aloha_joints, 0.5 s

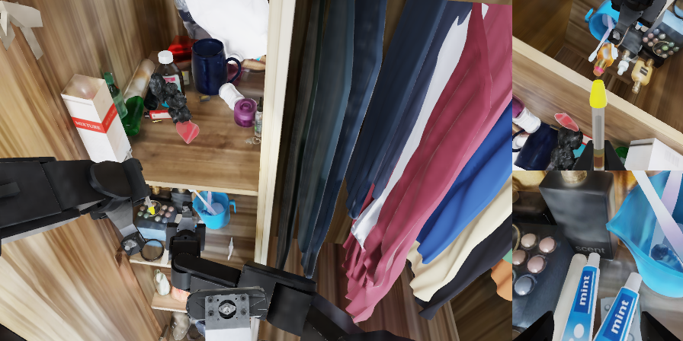R joints -40 -10 72 -70 -49 -69 22, 508 128 92, 81 9 -58, 1 -99 -14, 56. L joints -4 -170 8 132 21 -1 7, 345 155 469, 59 -24 -77, -16 90 -40, 6. Camera -70 -10 983, 66 -6 -75, -6 -100 3
[-0.078, -2.972, 0.137, 2.299, 0.366, -0.023, 0.129, 0.06, -0.691, -0.179, 1.255, -1.223, -0.862, -1.204, 0.392, 0.56]

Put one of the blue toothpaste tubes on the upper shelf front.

[-0.078, -2.972, 0.137, 2.299, 0.366, -0.023, 0.129, 0.02, -0.668, -0.170, 1.235, -1.212, -0.869, -1.200, 0.382, 0.58]
